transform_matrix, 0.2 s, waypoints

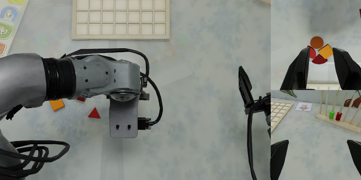R 275 -232 110, 93 19 -32, 20 -98 -1, 82. L 227 30 45, -1 1 -100, -2 100 1, 32. Camera 151 5 686, 13 1 -99, 3 -100 0
right matrix: 0.311 0.196 0.930 0.275 0.053 -0.981 0.189 -0.232 0.949 -0.009 -0.315 0.110; gripper: 0.082
left matrix: -1.000 -0.015 -0.008 0.227 -0.015 1.000 0.008 0.030 0.008 0.008 -1.000 0.045; gripper: 0.032

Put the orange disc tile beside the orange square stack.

right matrix: 0.311 0.194 0.930 0.275 0.053 -0.981 0.187 -0.232 0.949 -0.009 -0.316 0.110
left matrix: -1.000 0.029 0.002 0.232 0.029 1.000 0.008 0.022 -0.001 0.008 -1.000 0.049; gripper: 0.030
